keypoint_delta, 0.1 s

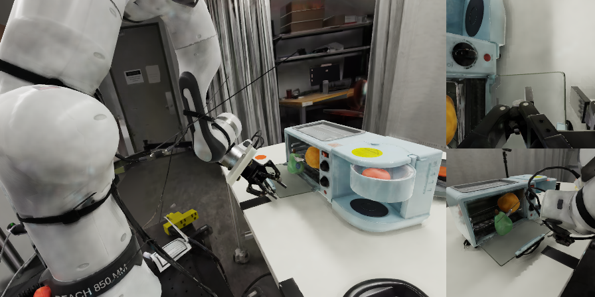R 131 381 584, 70 66 -27, -70 71 -10, 46. Camera 433, -5 32 95, 99 17 0

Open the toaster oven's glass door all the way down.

R463453514517483502478520497
